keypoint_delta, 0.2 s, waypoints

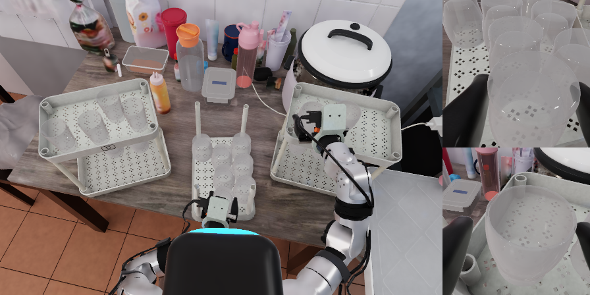R 246 584 436, -6 32 95, 100 -1 7, 77. L 21 784 294, 21 37 91, 97 0 -22, 59. Camera 907, 2 86 51, 100 -2 0

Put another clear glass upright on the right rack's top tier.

R501484485497500500506499500 L500477499492486505520492499
